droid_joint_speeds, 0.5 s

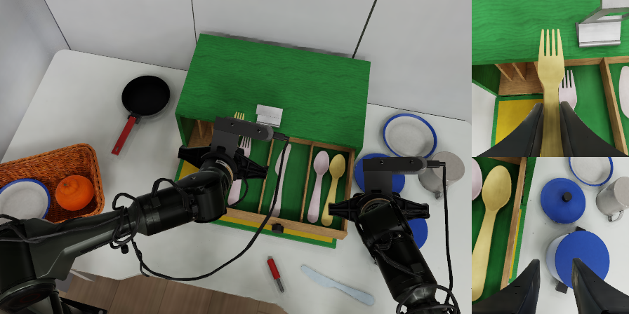R joints 25 75 -59 -28 55 26, 319 -256 234, 51 -17 -84, 9 -96 25, 28. L joints -53 99 -81 47 54 -70, 366 35 251, 71 -2 -71, -6 -100 -3, 13. Camera 12 -48 990, 42 8 -91, 20 -98 0

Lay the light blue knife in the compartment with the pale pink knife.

[-0.36, -0.17, 0.43, 0.38, -0.20, -0.84, 0.72, -0.30, 0.18, -0.01, 0.48, 0.10, -0.67, 1.00]
